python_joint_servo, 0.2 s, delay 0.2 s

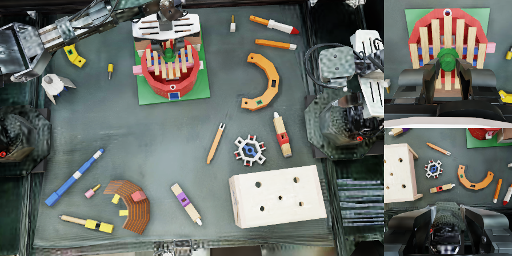R joints -2 -48 22 -1 100 -1, 4 -325 317, 3 24 -97, 100 -1 3, 38. L joints 23 30 -31 0 91 -71, 181 11 173, -1 1 -100, -5 100 1, 22. Camera -191 -26 901, 23 -2 -97, -5 -100 0
right.servo_j([-0.028, -0.831, 0.385, -0.012, 1.751, -0.012])
right.gripper.move(0.038)
left.servo_j([0.393, 0.520, -0.536, -0.006, 1.593, -1.247])
left.gripper.move(0.022)

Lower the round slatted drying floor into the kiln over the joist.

right.servo_j([-0.022, -0.757, 0.409, -0.006, 1.767, -0.005])
left.servo_j([0.399, 0.514, -0.486, 0.005, 1.525, -1.258])
left.gripper.move(0.000)
